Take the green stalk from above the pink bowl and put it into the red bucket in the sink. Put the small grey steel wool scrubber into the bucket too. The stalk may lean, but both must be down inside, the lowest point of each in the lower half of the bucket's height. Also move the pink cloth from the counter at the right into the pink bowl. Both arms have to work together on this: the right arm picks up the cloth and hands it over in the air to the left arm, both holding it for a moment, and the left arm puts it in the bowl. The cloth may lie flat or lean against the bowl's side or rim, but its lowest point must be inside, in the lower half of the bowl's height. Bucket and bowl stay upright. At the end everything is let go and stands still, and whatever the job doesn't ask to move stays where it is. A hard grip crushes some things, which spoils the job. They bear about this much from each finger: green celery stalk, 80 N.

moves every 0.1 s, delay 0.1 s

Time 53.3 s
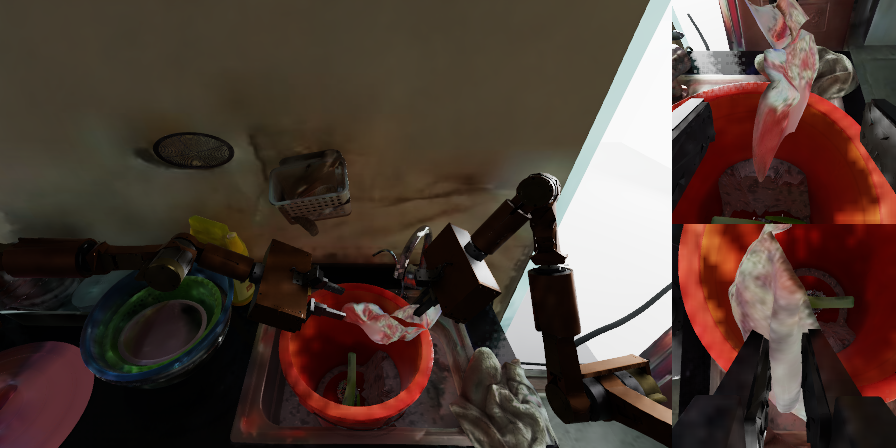C536 R534625354453588499501501600009e592631316 L499619354588547500499501400049e354584339 E500536

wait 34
L513511499499499500506
L526520498499499499506
L538528496
L545533497
L541528496
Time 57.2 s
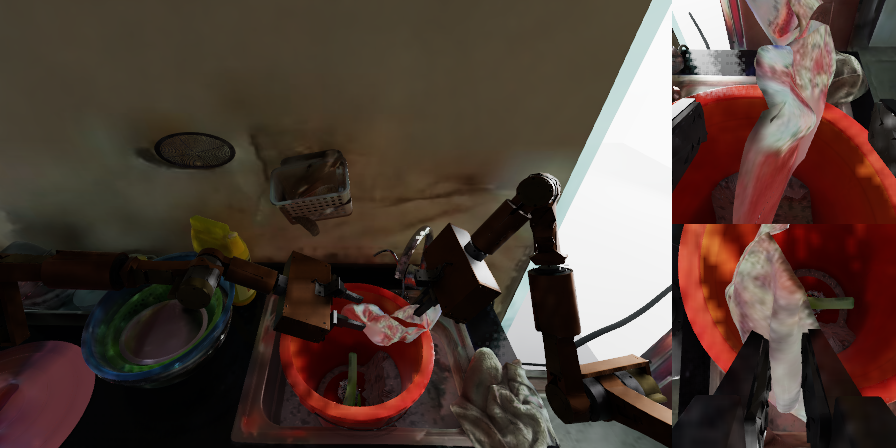C536 R534625354453588499501501600009e592631316 L511628354589546501500500400055e363589340 E500536

L535520497
L530515498
L527513498e527514498
L514508499
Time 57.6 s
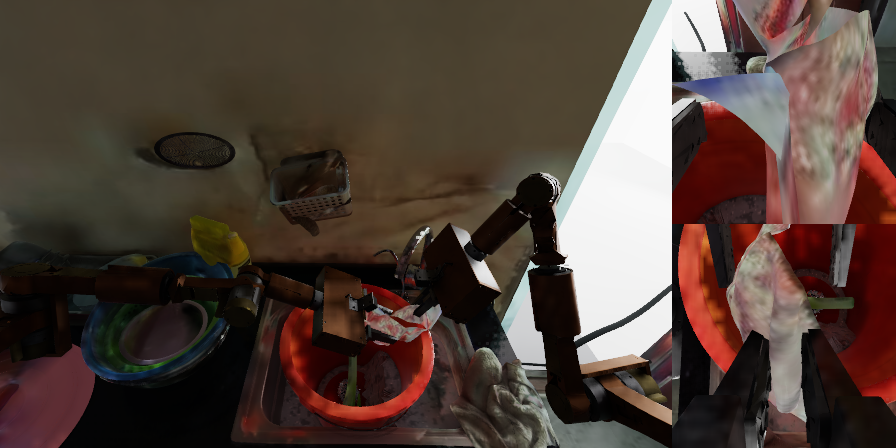C536 R534625354453588499501501600009e592631316 L525636353589546500500500400055e377596341 E500536

L504503499
hold
hold
L500500500500500500493
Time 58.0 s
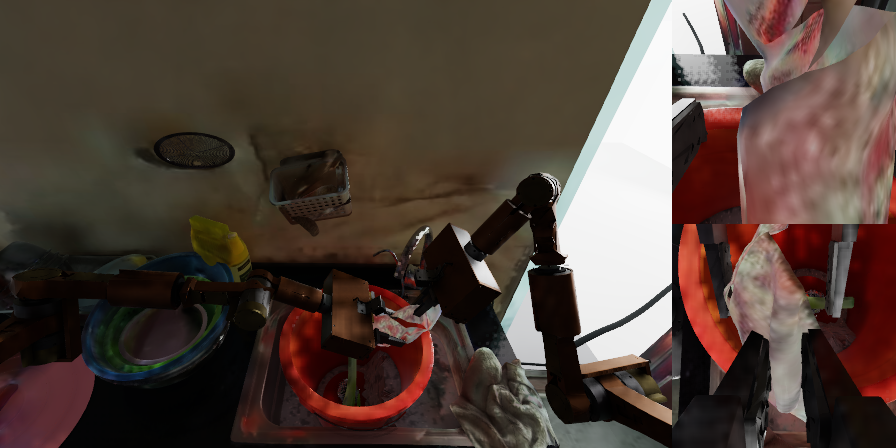C536 R534625354453588499501501600009e592631316 L528638353589546500500500400055e380598340 E500536

L500500500500500500493
L500501500500500500487
L500501500500500500487
L500500500500500500487
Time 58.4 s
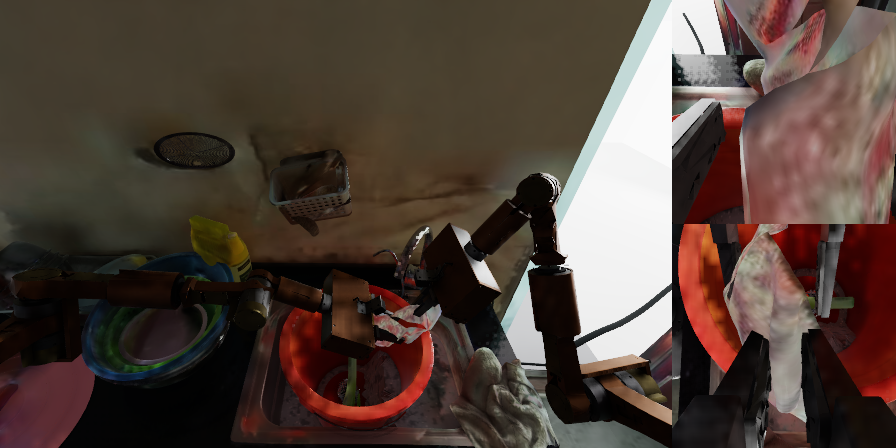C536 R534625354453588499501501600009e592631316 L528638353589546500500500400040e380598340 E500536

L500500499500500500487
L500501500500500500487
L500501500500500500487
L500501500500500500487
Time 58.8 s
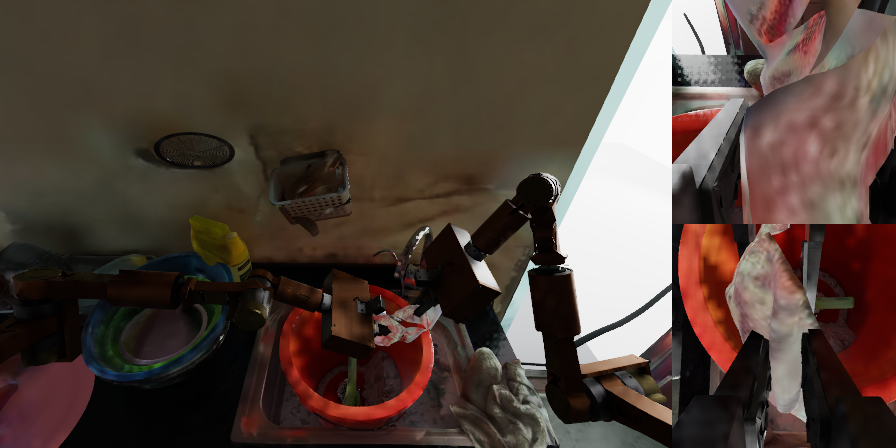C536 R534625354453588499501501600009e592631316 L528638353589546500500501400018e380598340 E500536

L500501500499500500489
L500500500499500500491
L500500500500500500493
L500501500500500500494
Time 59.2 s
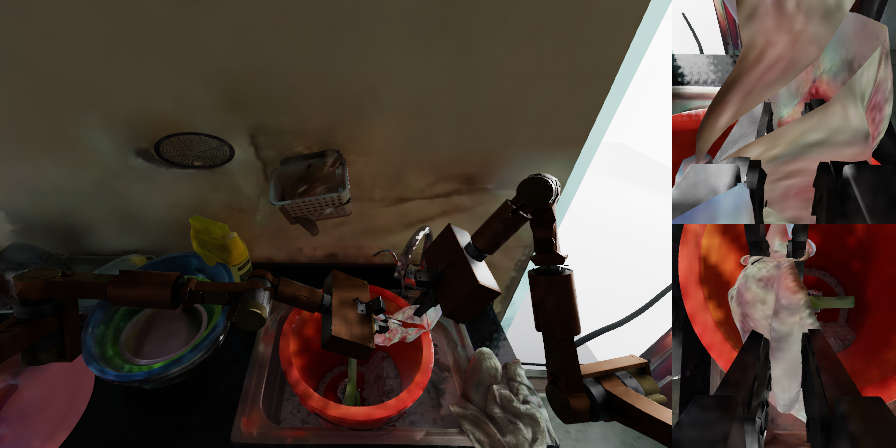C536 R534625354453588499501501600009e592631316 L528638353589546500500500400009e380598340 E500536

L500501500500500500495
L500501500500500500495
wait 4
R500500502500500500514
R500500504500500500514
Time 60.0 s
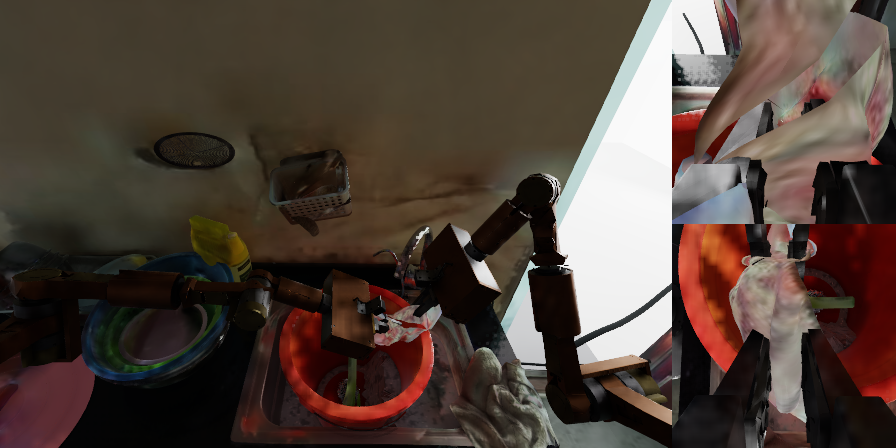C536 R534625354453588499501501600016e592631316 L528638353589546500500500400009e380598340 E500536

R500501503500500500505
hold
hold
hold
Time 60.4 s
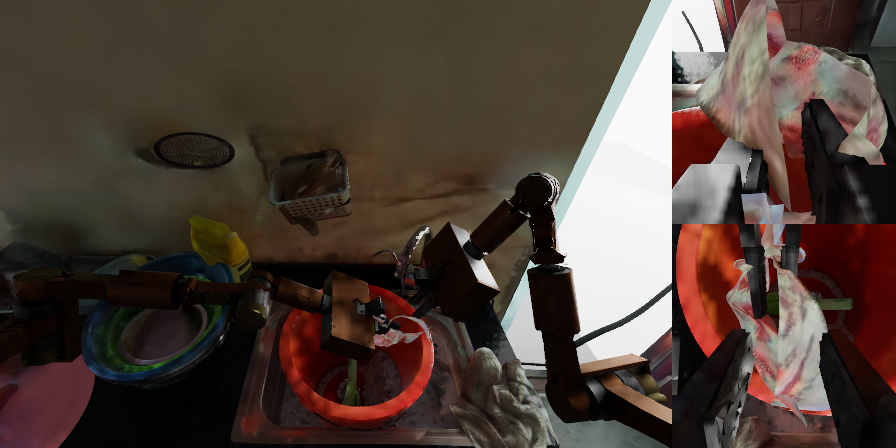C536 R534625355453588499501501600022e592631316 L528638353589546500500500400009e380598340 E500536

hold
hold
R504494500
R507488500
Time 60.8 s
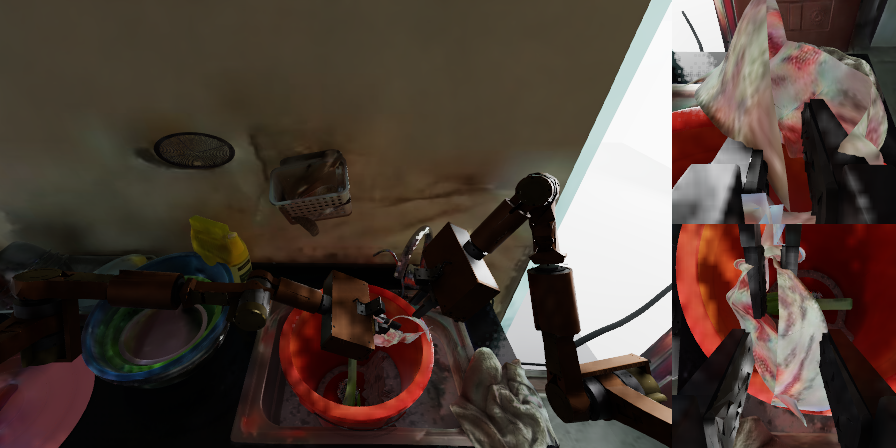C536 R534624355453588499500501600022e592630317 L528638353589546500500500400009e380598340 E500536

R513482501
R519479502
R528485505500505497500 L486496505496497502492
R535493507500510495500 L473491510492495503492
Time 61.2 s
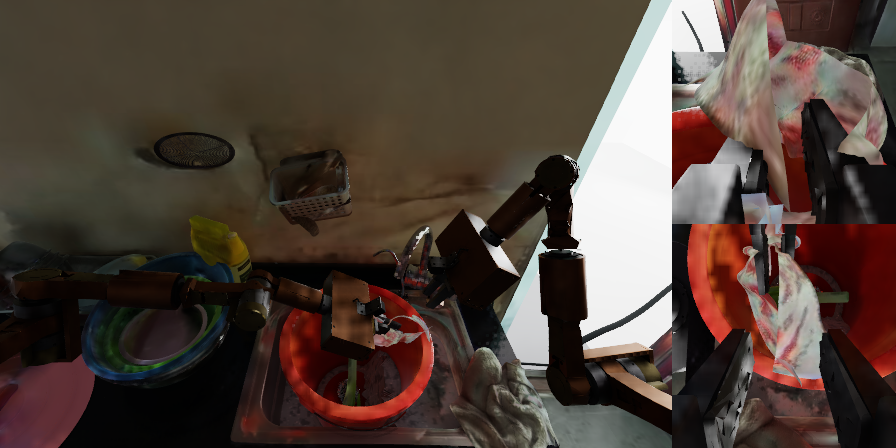C536 R541618355454589500502501600022e594627321 L527638353588547500501499400009e378597340 E500536

R538499507499512495500 L457485517488493504492
R538503508499512495500 L446481521485491505492
R538505508499511495500e532499500 L441480525484490506492
R538506508499511495500e535499499 L441482524483490506492
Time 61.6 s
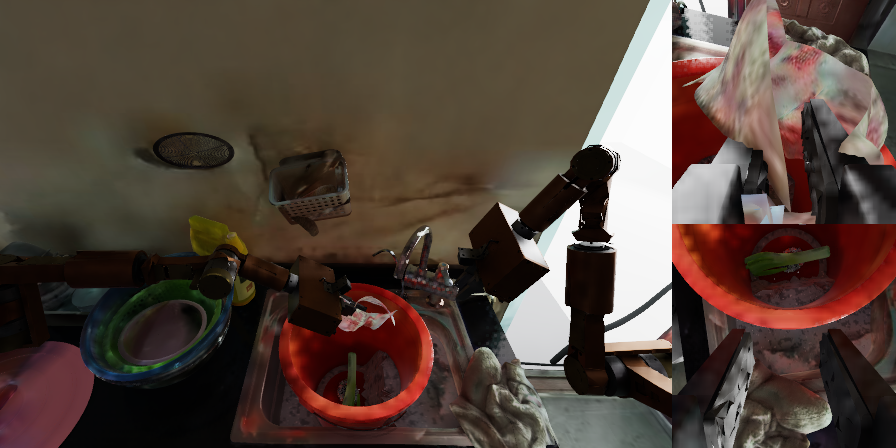C536 R558617359462592507520501598022e604625323 L505631362584554500515477404009e362589340 E500536

R533505507500510496500 L440487524484488506492e459487489
R528504505500509497500 L439492524484487506492e461491486
R520503504500506498500 L438498524484487506492
R514502503500504498500 L438500524484487506492
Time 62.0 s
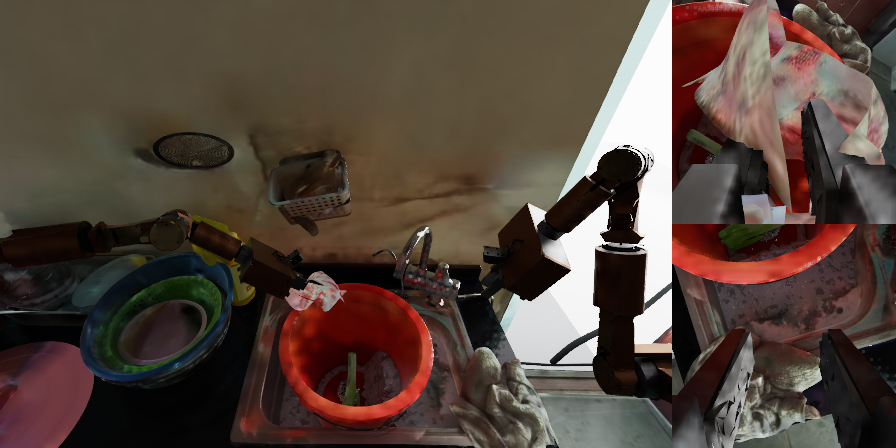C536 R569618361467594511531500595022e613625322 L483626370580560501531460414009e348583336 E500536

R506501501e513497501 L436501520484487506492
Re511497501 L435501516483486506492
L435501510484485507492
L434500504485485507492e466490476
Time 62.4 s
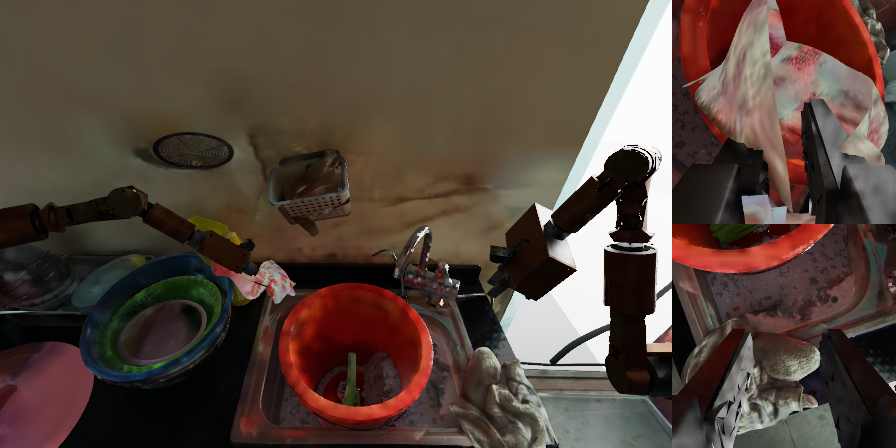C536 R572618362469594512534499594022e617624322 L452627378573569501554444438008e332576328 E500536

L433502501485485506492e467492474
L433504499484484506493
L433506498485483507493
Re509498501 L434507498486483507493
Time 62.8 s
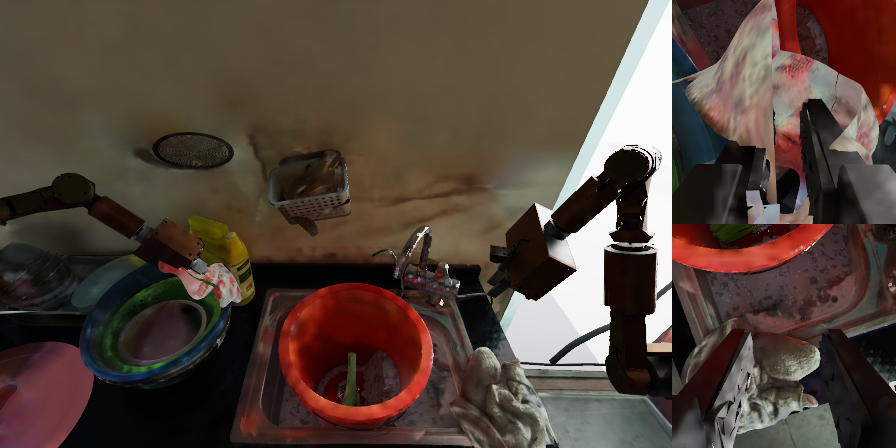C536 R572618362469594512534499594022e618624322 L424628378565576500571438466008e319571317 E500536

Re510497501 L436515497485482507493
L437522497484480508492
L452538498490487505492
L466552500496494502492e496519489
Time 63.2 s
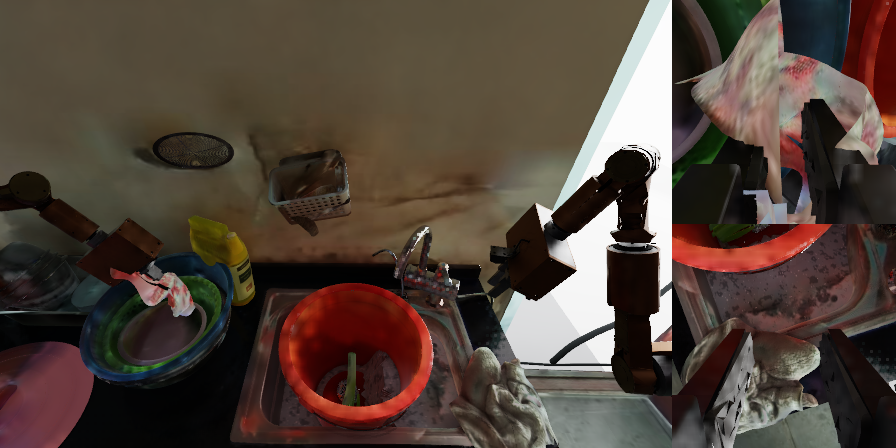C536 R572618362469594512534499594022e619624322 L402635377559581501581441495009e312567309 E500536

L481562500497497501492e504530496
L493565501
L500552500
Re508498501 L501538500
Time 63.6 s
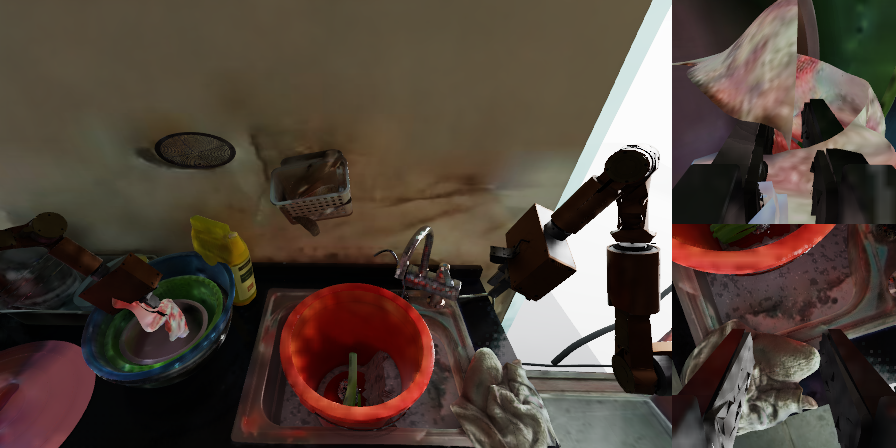C536 R572618362469594512534499594022e620624322 L395659378557582500582443500009e312576307 E500536

Re509497501 L501528500
L501522499
L500512499
L500504499
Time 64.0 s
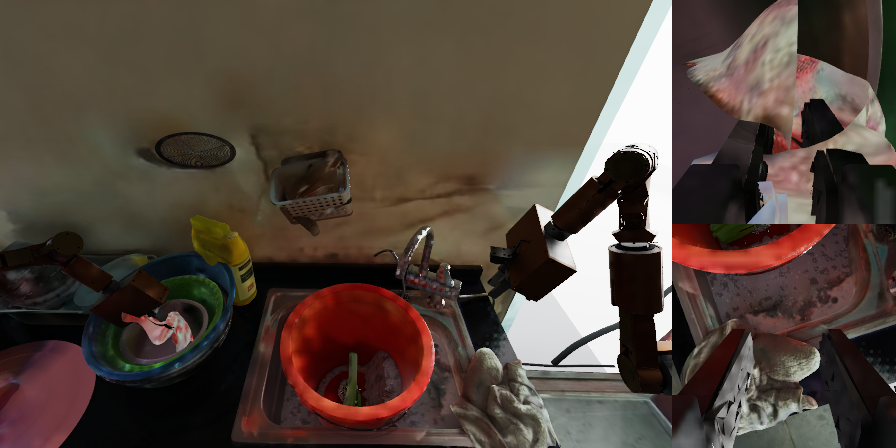C536 R572619362469594512534499594022e622623322 L395670378557582500582443500009e315582308 E500536

hold
hold
hold
hold
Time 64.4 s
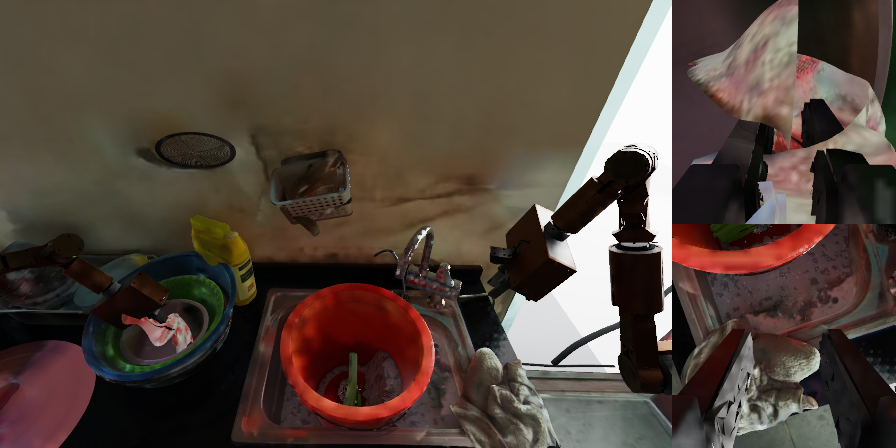C536 R572619362469594512534500594022e622623322 L395670378557582500582443500009e315582308 E500536

hold
L500501500500500500540
L500501500500500500540
L500501500500500500536
L500501500500500500513
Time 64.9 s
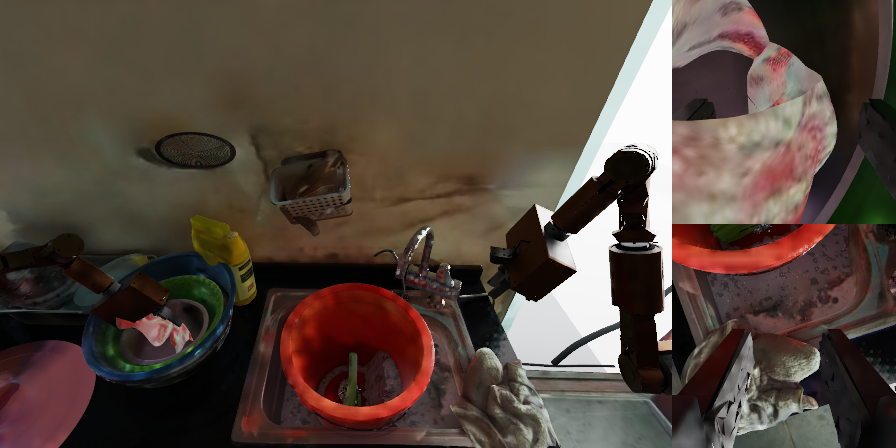C536 R572619362469594512534500594022e622623322 L395670378557582500582443500056e315582308 E500536

hold
hold
hold
hold
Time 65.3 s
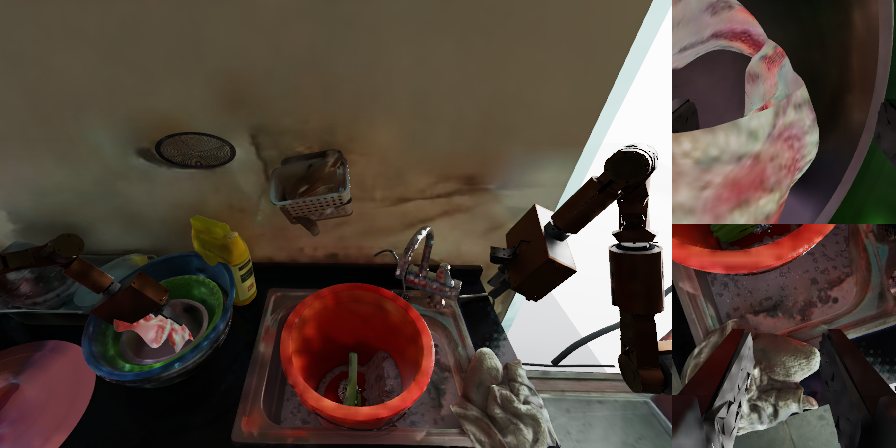C536 R572619362469594512534500594022e622623322 L395670378558582500582442500059e315581308 E500536

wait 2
L491487500
L483474500
L479464502500500507500
L480458503500500513500
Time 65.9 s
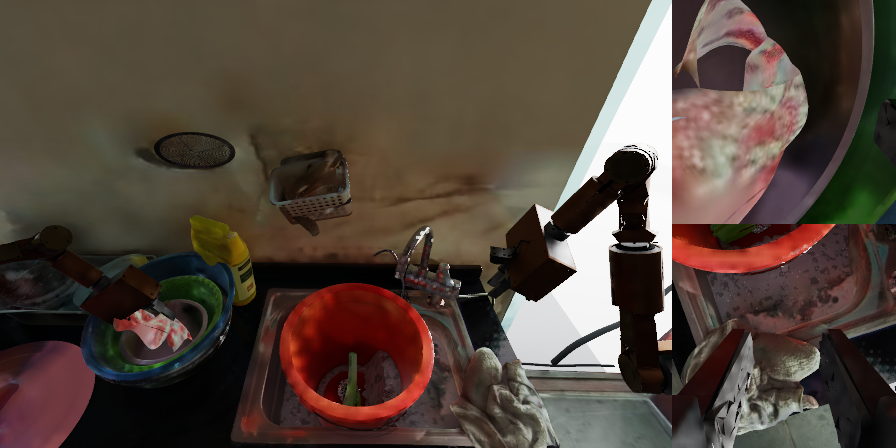C536 R572619362469594512534500594022e622623322 L389661378554584500584446501059e313576308 E500536

L487459505501501521500
L493464505501501527500
L499465506501502528500
L499466507501502527500
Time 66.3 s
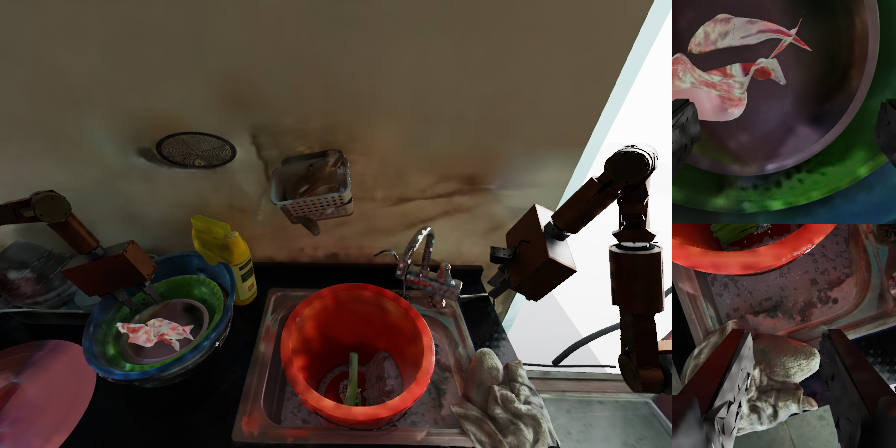C536 R572619362469594512534500594022e622623322 L385647379526597500597474501059e315566313 E500536

L501475506501501519500
L501483504501501512500
L500493501500500506500
hold
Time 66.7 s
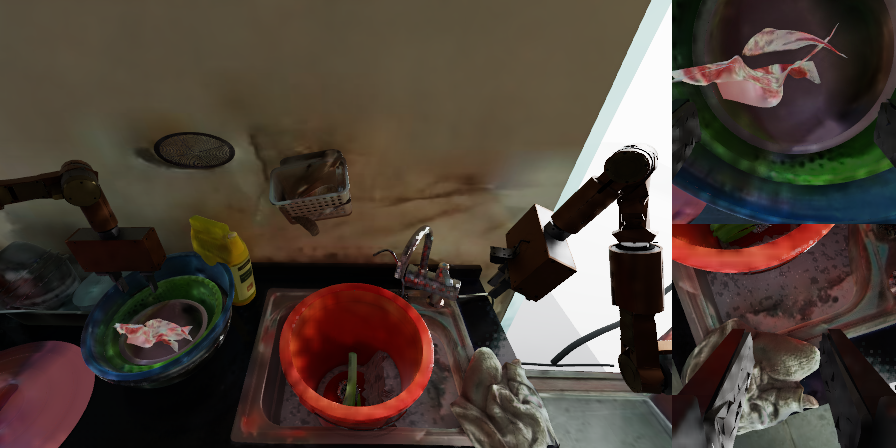C536 R572619362469594512534500594022e622623322 L385638380501600500600499500059e323561323 E500536

hold
hold
hold
hold
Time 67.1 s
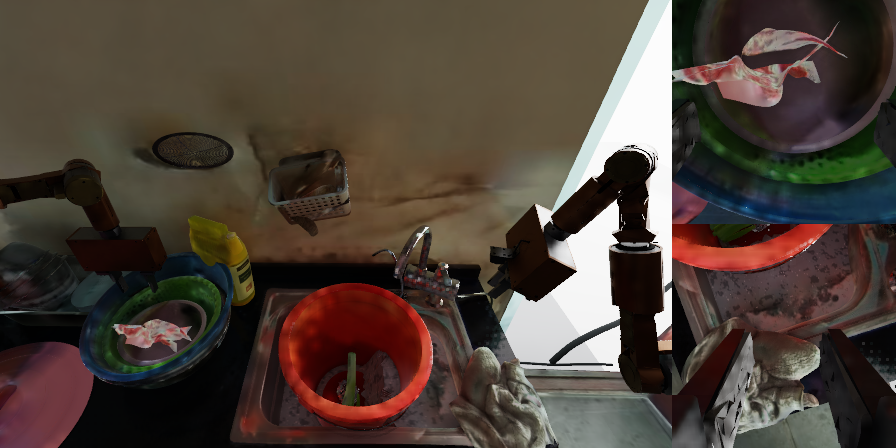C536 R572619362469594512534500594022e622623322 L385638380500600500600500500059e323561324 E500536

hold
hold
hold
hold
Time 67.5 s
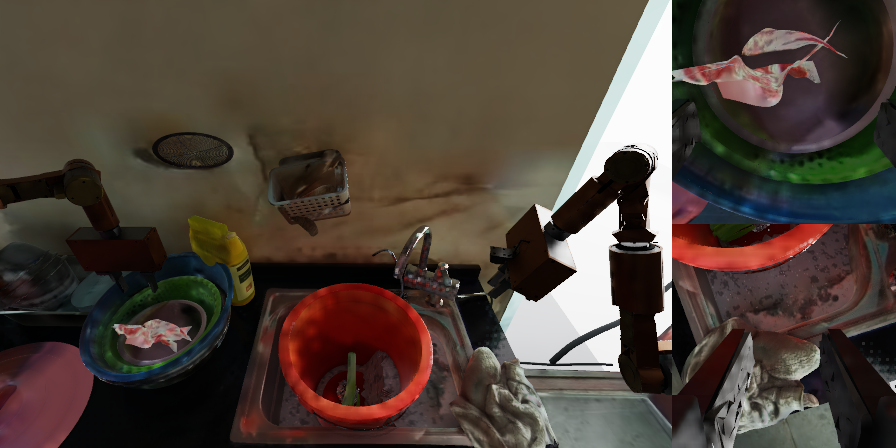C536 R572619362469594512534500594022e622623322 L385638380500600500600500500059e323561324 E500536

hold
hold
hold
hold
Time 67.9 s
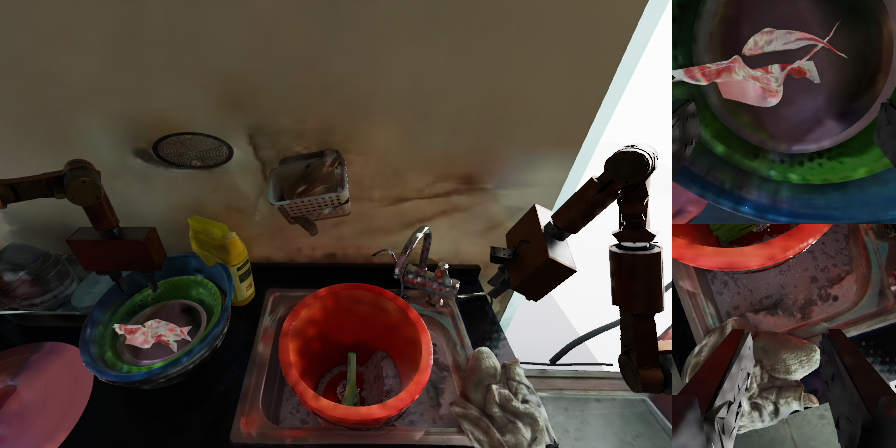C536 R572619362469594512534500594022e622623322 L385638380500600500600500500059e323561324 E500536

hold
hold
hold
hold
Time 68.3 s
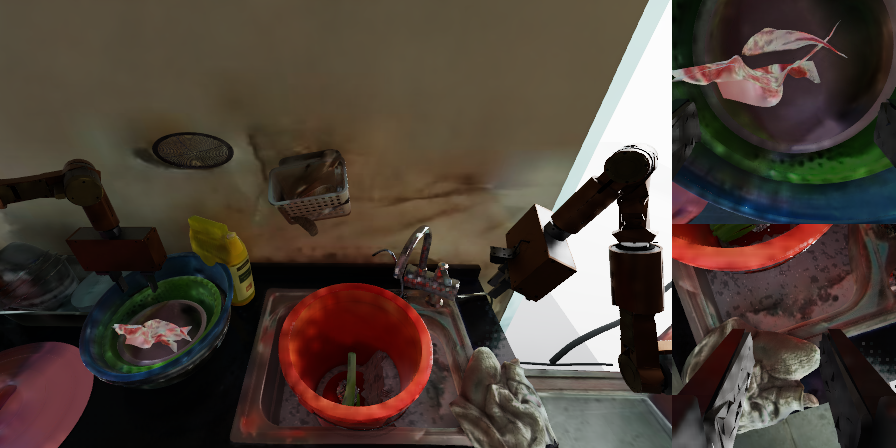C536 R572619362469594512534500594022e622623322 L385638380500600500600500500059e323561324 E500536

done
